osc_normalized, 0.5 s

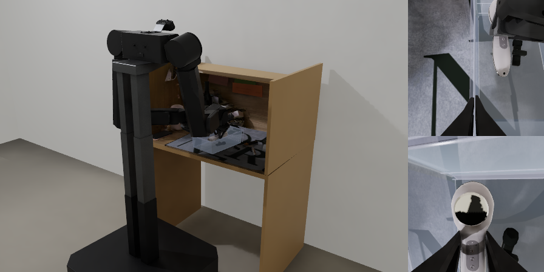R 536 -66 42, 24 25 -94, -7 -96 -28, 30. L 418 -9 73, 62 -4 -79, -7 -100 -1, 1. Base. Camera -1098 -1335 795, 72 61 -34, 64 -76 0

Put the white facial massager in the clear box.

[-0.013, 0.016, -0.125, -0.004, 0.031, 0.011, 0.10, 0.000, 0.000, 0.000, 0.000, 0.000, 0.000, 1.00, 0.000, 0.000, 0.000]
